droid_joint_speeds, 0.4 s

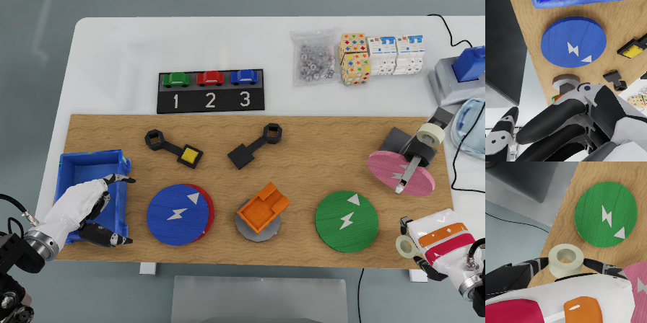R joints 21 -64 20 120 -117 -4 -35, 304 -241 135, 5 11 -99, 88 46 9, 43, tips -25 113 190, -27 174 197, -32 130 140, -50 131 138, -69 135 136. L joints 17 42 -80 -110 92 -12 16, 321 271 179, 10 -67 -73, 99 10 5, 101, tips 26 90 191, 28 202 196, 33 132 139, 50 134 137, 68 137 135. Camera 174 23 875, 34 7 -94, 9 -100 -4

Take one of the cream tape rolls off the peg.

[-0.59, 0.29, 0.40, -0.45, 0.79, -0.81, 0.25, 1.00, 0.000, 0.000, 0.000, 0.000, 0.000, 0.000, 0.000, 0.000, 0.000, 0.000, 0.000, 0.000, 0.000, 0.000, 0.000, 0.00, 0.00, 0.00, 0.00, 0.00, 0.00, 0.00, 0.00, 0.000, 0.000, 0.000, 0.000, 0.000, 0.000, 0.000, 0.000, 0.000, 0.000, 0.000, 0.000, 0.000, 0.000, 0.000]
